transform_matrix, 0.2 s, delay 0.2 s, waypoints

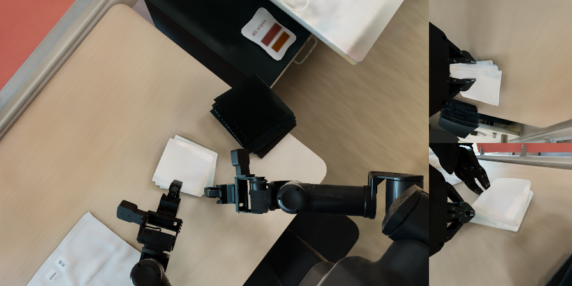R 292 -24 22, 49 42 -76, -58 -50 -65, 0. L 377 29 38, 22 -53 -82, 31 -76 57, 36. Camera 341 -105 1137, 3 -5 -100, -78 -62 1
right matrix: 0.652 -0.577 0.492 0.292 -0.758 -0.495 0.424 -0.024 -0.001 -0.650 -0.760 0.022; gripper: 0.000
left matrix: 0.926 0.307 0.219 0.377 0.377 -0.759 -0.531 0.029 0.003 0.574 -0.819 0.038; gripper: 0.036

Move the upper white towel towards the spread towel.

right matrix: 0.655 -0.574 0.492 0.289 -0.756 -0.503 0.419 -0.025 0.007 -0.646 -0.763 0.019
left matrix: 0.929 0.303 0.214 0.375 0.371 -0.763 -0.530 0.030 0.003 0.571 -0.821 0.031; gripper: 0.012
